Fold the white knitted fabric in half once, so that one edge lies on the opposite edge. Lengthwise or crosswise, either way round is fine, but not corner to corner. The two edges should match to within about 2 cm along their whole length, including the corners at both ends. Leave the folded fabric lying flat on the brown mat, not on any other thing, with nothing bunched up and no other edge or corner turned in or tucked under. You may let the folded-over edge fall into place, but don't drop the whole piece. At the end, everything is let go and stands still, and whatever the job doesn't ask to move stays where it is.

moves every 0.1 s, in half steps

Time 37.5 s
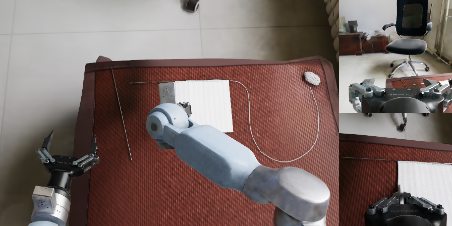C566 R511811396506585553600491503009e569720296 L445763359511526596599503488104e435755195

R510444503499500518492
R513428506503500523492
R525426508502500525492e586464494
R530430504502500525492e586460492
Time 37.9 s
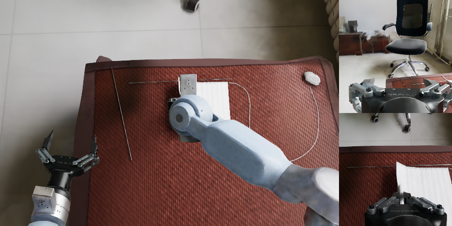C566 R515800395493585552600507502009e583717294 L445763359511526596599503488104e435755195

R545436509503500523492
R550450503500500524492
R552464506501500520492
R544480504502500516492
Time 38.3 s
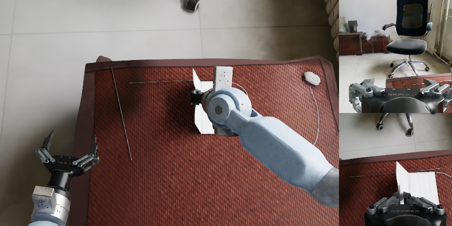C566 R525792396480583552597523502009e598712289 L445763359511526596599503488104e435755195

R532488503500500512492
R528490502501500510492e531474492
R521490505501500508492e527472496
R523492507501500504492
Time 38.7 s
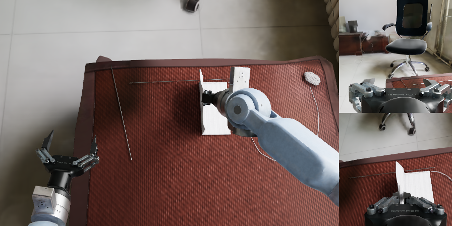C566 R530792395474581552596529502009e604709287 L445763359511526596599503488104e435755195

R517492507501502506492
R520496505
R520496505501502504492
R517496507501500506492e514480498
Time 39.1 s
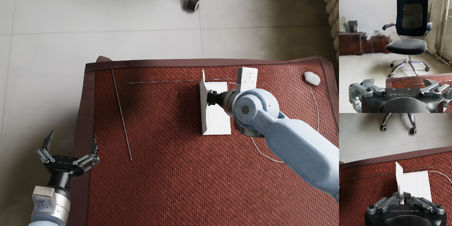C566 R532792395470580552594533502009e607708285 L445763359511526596599503488104e435755195

R517496507e512478502
R513492510
R505492509
R503492508
